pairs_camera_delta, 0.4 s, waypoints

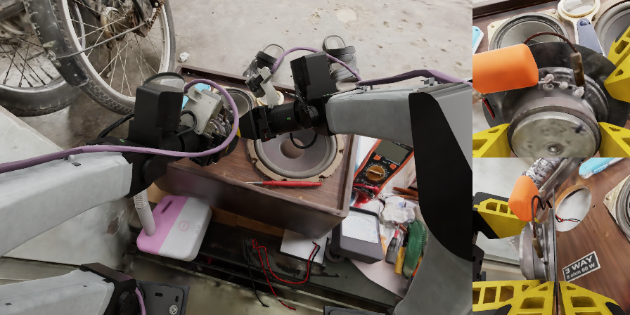R 4 -63 569, -87 13 47, 44 -23 87, 3. L -58 -52 571, 41 -24 88, 85 46 -27, 59. Camera 565, -6 -45 -89

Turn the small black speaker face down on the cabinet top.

R: position x=+2 y=+13 z=+15 rotation rx=-13.9 ry=-6.8 rz=+3.1 grip=-3 | L: position x=+2 y=+11 z=+6 rotation rx=-13.7 ry=-6.8 rz=+3.0 grip=-41
